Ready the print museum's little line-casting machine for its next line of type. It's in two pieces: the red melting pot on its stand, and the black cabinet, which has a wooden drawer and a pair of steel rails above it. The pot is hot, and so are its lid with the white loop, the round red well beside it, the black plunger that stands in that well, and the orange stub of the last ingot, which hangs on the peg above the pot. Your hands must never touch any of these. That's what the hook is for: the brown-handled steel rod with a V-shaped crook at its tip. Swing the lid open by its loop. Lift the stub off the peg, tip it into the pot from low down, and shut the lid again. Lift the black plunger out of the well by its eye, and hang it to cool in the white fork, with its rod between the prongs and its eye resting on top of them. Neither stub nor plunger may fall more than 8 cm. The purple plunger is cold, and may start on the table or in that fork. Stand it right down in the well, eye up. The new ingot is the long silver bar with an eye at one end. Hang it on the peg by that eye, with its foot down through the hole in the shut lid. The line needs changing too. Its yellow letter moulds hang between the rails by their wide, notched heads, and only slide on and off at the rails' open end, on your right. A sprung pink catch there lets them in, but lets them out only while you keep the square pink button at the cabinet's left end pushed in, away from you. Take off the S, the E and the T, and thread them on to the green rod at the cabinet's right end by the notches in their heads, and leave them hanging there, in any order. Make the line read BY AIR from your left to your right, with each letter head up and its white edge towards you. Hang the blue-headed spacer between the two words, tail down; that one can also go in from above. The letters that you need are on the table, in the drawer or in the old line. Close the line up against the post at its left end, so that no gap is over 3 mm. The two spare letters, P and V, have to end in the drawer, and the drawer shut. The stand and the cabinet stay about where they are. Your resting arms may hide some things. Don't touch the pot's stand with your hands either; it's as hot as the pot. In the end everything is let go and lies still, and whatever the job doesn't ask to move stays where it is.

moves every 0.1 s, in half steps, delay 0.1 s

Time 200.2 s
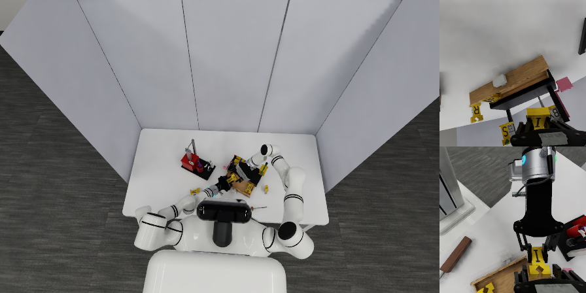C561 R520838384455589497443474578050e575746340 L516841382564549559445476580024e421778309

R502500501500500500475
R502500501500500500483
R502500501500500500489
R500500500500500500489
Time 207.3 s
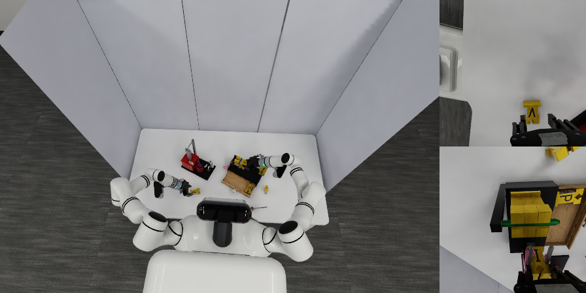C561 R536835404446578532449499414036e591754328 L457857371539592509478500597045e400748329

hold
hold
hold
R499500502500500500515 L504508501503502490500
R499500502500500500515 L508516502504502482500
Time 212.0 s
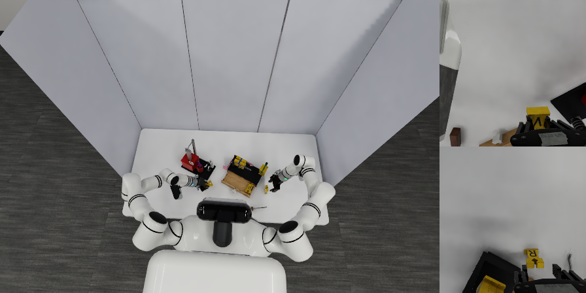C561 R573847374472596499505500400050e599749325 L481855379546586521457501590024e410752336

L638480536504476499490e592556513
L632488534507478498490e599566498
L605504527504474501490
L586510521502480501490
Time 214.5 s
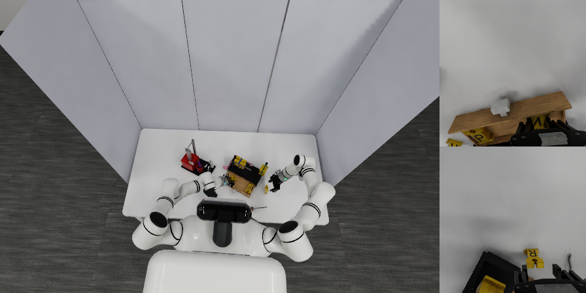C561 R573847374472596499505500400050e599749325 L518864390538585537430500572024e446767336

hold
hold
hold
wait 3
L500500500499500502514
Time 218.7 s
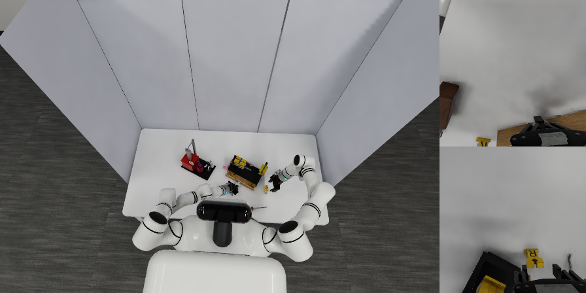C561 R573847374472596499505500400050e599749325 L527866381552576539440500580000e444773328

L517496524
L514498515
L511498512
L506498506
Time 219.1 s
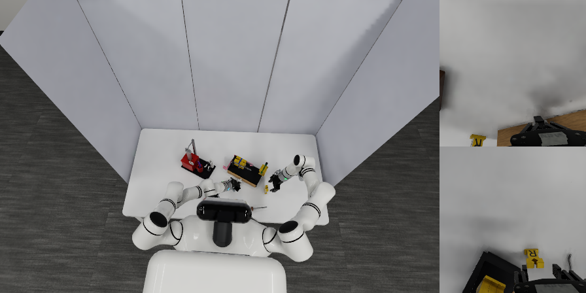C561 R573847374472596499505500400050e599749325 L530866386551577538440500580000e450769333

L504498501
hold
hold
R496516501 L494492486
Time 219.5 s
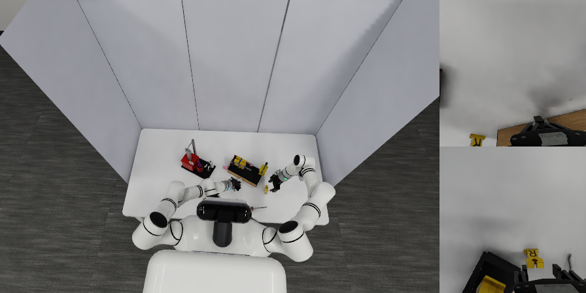C561 R573847374472596499505500400050e599749325 L530866386551577538440500580000e450769333

R491534501 L486486470
R483544501 L457470452
R479546500 L434456439
R482536498 L411440444
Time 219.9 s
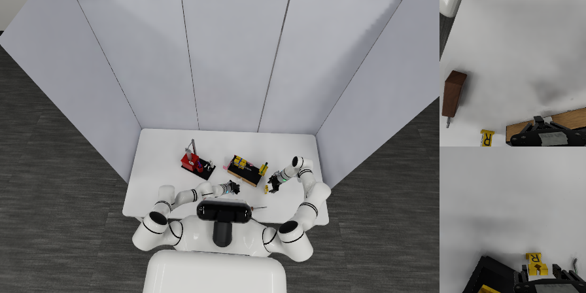C561 R572853374472596499505501400050e596752326 L526860378552576538441501581000e439772329

R484528497 L398432452
R489514501 L401440474
R494504500 L415450489
R496500501 L441466500e447476489
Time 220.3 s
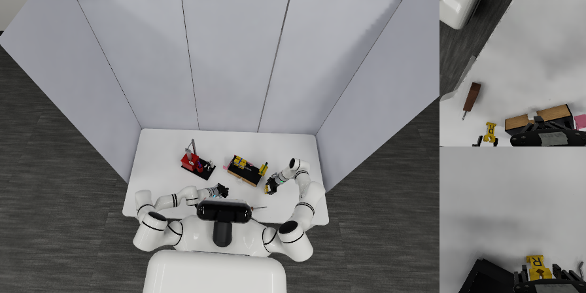C561 R570858374472596499505500400050e592754328 L509847370552576538441500581000e418770324

L461480504e468486490
L480492502
L491498501
hold
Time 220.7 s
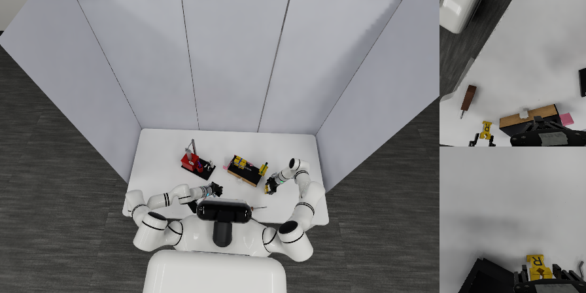C561 R570858374472596499505500400050e592754328 L502844370551577538440500580000e411767323

hold
R498500499499500502475
R498500499499500502475
R500500500500500500483
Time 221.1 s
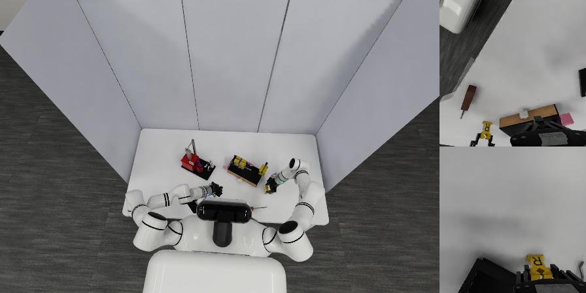C561 R570858374472596499505500400039e592754328 L503844370552577538440500580000e411767323

R497500501500500500489
R502500501500500500489
R502500501500500500489
hold
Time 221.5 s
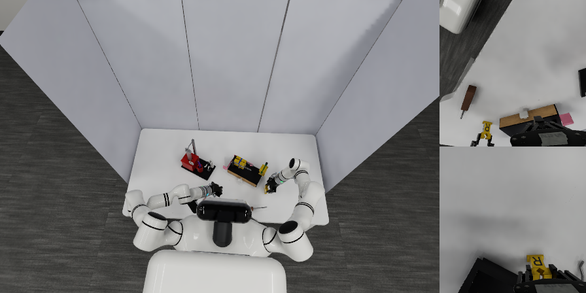C561 R570858374472596499505500400036e592754328 L502844370552577538440500580000e411766323

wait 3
R498484499
R498468499
R491450489492508506490
R482440477486516512490
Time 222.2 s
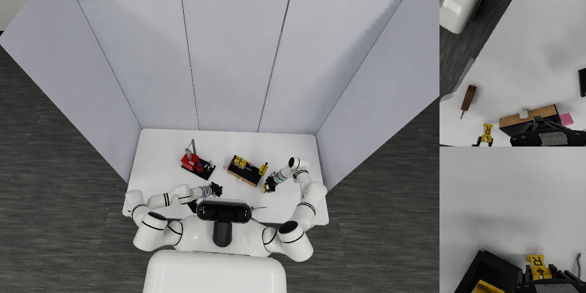C561 R567854373470595498504499400036e594753327 L502844370552577538440500580000e411766323

R453428476479524519490
R442424477476530517490
R442434496482532509490
R451448516491532501490
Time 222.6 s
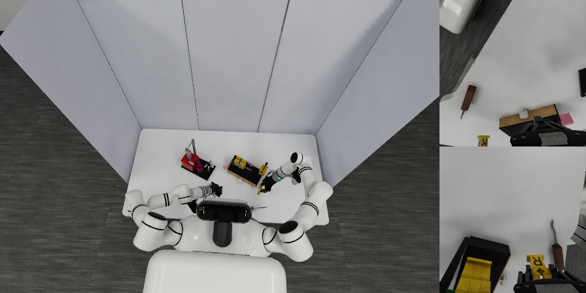C561 R557840369458590490486483402036e597749327 L502844370552577538440500580000e411766323

R461466542504534489490
R467476563511536480490
R476488574518530476490
R487496580523526476490
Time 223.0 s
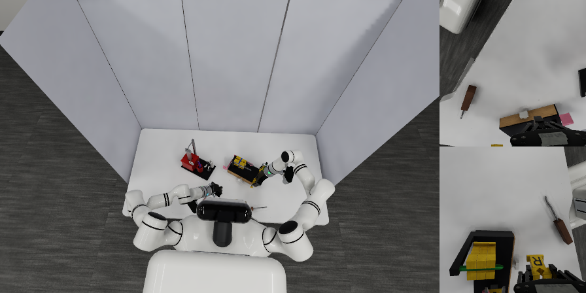C561 R548834377465594502459486410036e598746328 L502844370552577538440500580000e411766323

R498500565518514485490e476504515
R501498549511506493490e475510513
R514504534501504496490
R515502532
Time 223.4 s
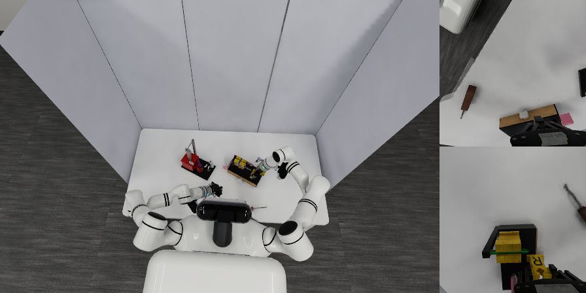C561 R549834389475596514449500414036e594745332 L502844370552577538440500580000e411766323

R514500530
R510500522
R503500511
R499500504
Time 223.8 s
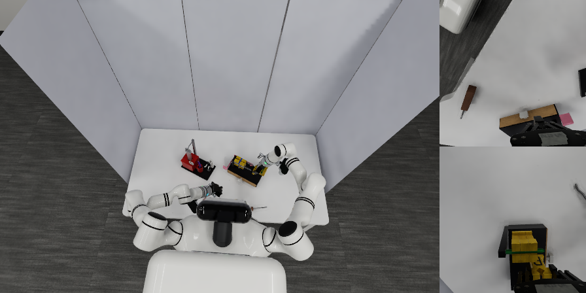C561 R552834395476596514449500414036e590745334 L502843370552577538440500580000e411766323

hold
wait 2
R496500501
R492502504
R490502505
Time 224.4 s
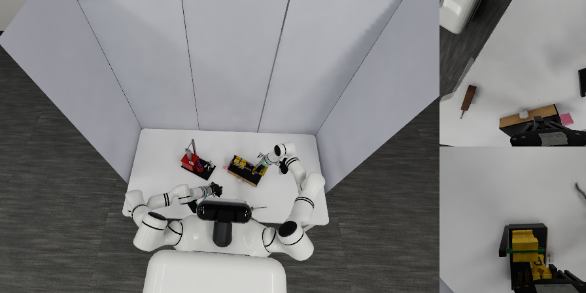C561 R551834395476596514448499414036e589745335 L502843370552577538440500580000e411766323

R487502506
R489500507
R491500508
R494500506
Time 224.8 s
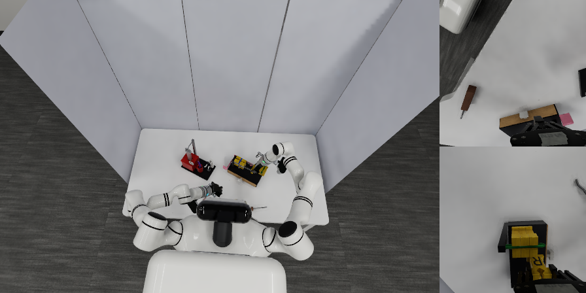C561 R549834396476596514448499414036e587745336 L502843370552577538440500580000e411766323

R492502504
R495500503
hold
hold
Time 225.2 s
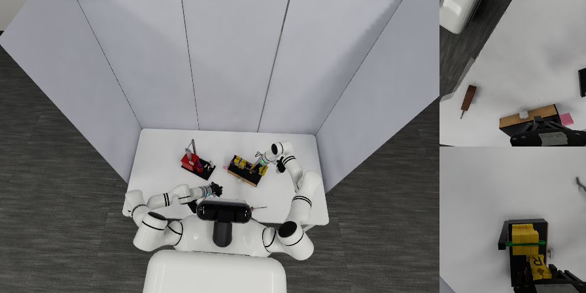C561 R548834397476596514448499414036e586744337 L502843370552577538440500580000e411766323

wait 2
R494502504
R487502508
R477502512
R474502515
R474502517
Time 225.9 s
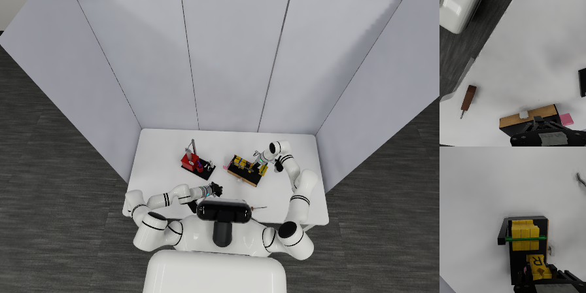C561 R546835398476596514448499414036e583744338 L502843370552577538440500580000e411766323

R473500519
R474502517
R476502515
R480502510
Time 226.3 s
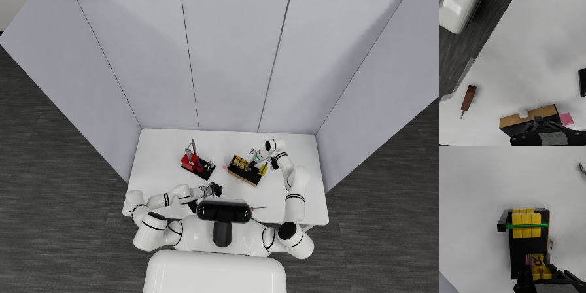C561 R541835401476596514448499414036e576744340 L502843370552577538440500580000e411766323

R485500508
R492500504
R495500503
R495500503
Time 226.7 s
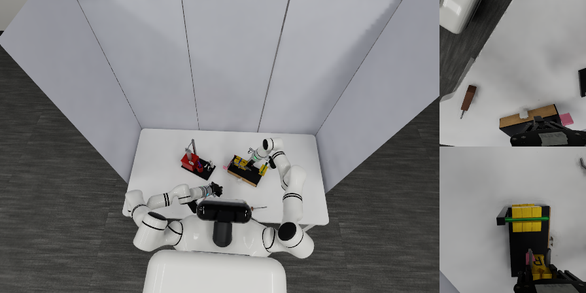C561 R539836403476596514448499414036e573743342 L502843370552577538440500580000e411766323

R495498503
R495498503
R495498503
R495498503
R495498503
R495498503
R496500501
R496500501502498501515
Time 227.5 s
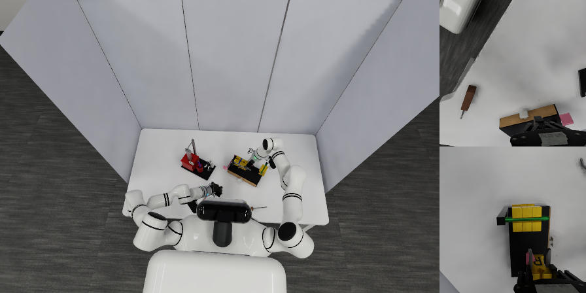C561 R539836403476596514449499414036e572743342 L502843370552577538440500580000e411766323

R496500501502498501515
R502500501500500500512
R509502499
R505502497
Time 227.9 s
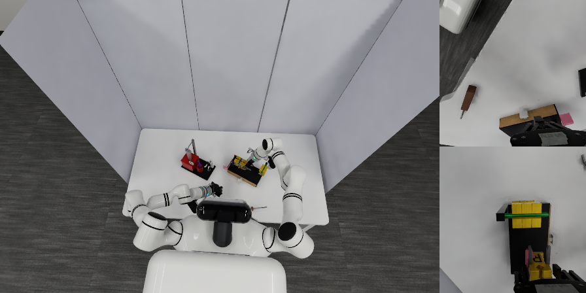C561 R538836403475596515449500414050e573743342 L502843370552577538440500580000e411766323

hold
R504502499
R507488498
R509476497
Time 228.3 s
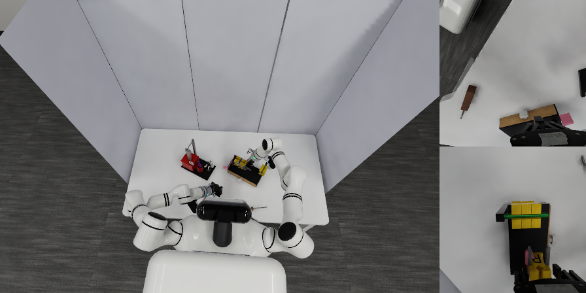C561 R538835402475596514449500414050e573743341 L502843370552577538440500580000e411766323

R516450497
R522434497
R521432500
R519438500
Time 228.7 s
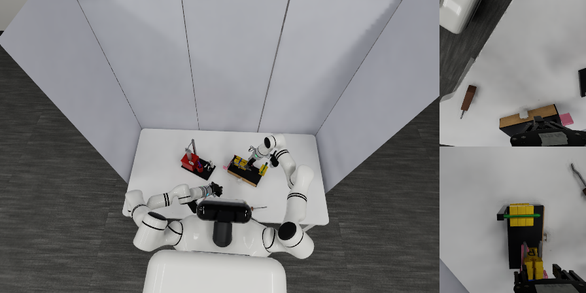C561 R540826401475596514449499414050e579740341 L502843370552577538440500580000e411766323

R511456499
R510470503
R505484504
R501490504
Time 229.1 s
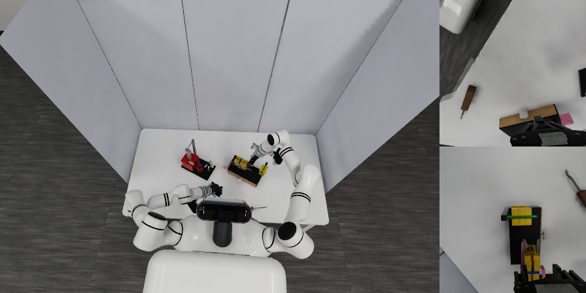C561 R542819400476596514449500414050e583736341 L502843370552577538440500580000e411766323

R499496502
R499496502
R501496503
R501496503
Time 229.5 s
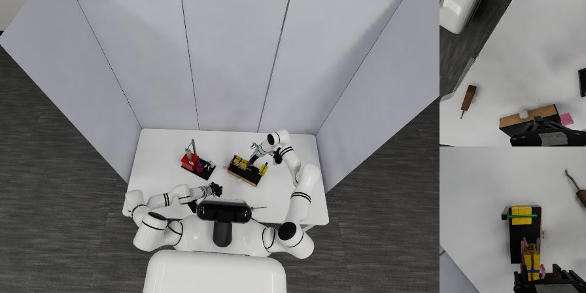C561 R542818401476596514449500414050e583736341 L502843370552577538440500580000e411766323

hold
hold
hold
hold
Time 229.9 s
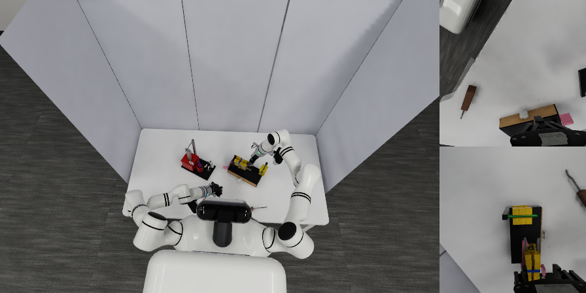C561 R542818401476596514449500414050e583736341 L502843370552577538440500580000e411766323

hold
hold
hold
hold
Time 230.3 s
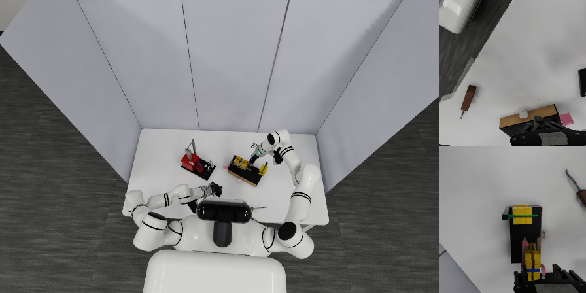C561 R542818401476596514449500414050e583736341 L502843370552577538440500580000e411766323

hold
hold
hold
hold
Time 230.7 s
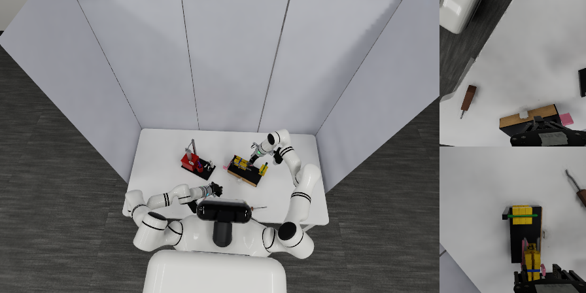C561 R542818401476596514449500414050e583736341 L502843370552577538440500580000e411766323

done
